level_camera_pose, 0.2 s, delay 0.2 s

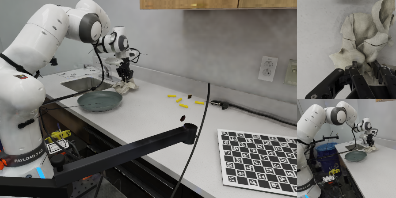R -145 419 1290, 8 99 7, -75 1 66, 32. Camera 484, 0 38 92, 100 0 0
R464605573508599507425501566032

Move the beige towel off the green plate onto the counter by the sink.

R463605573507599507425501566007
